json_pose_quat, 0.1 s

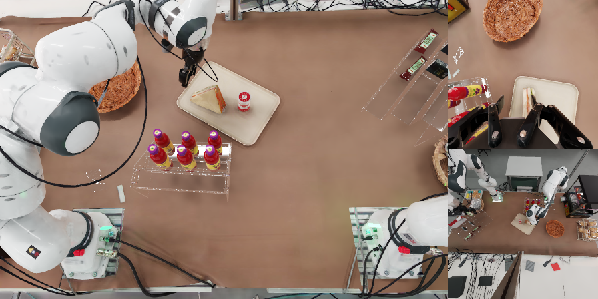R 539 -341 159, -13 26 -96, 91 -35 -23, 68. Camera -34 -499 1008, 33 3 -94, 0 -100 -3
{"arm": {"position": [0.539, -0.341, 0.159], "rotation": [0.148, -0.823, -0.548, -0.017], "gripper": 0.068}}

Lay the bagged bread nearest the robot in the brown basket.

{"arm": {"position": [0.534, -0.304, 0.159], "rotation": [0.165, -0.818, -0.550, -0.048]}}
